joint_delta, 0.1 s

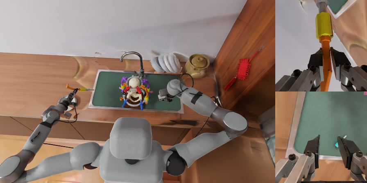R joints -111 -36 86 110 20 -31 -66, 489 -217 158, 34 0 -94, 89 32 33, 31. L joints -7 21 58 -112 32 -8 -9, 496 475 194, 95 -17 -26, -14 51 -85, 12. Camera -163 -35 1227, 55 3 -84, 6 -100 0

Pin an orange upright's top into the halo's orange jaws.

R442523507375576517509501 L553478442477628515450488
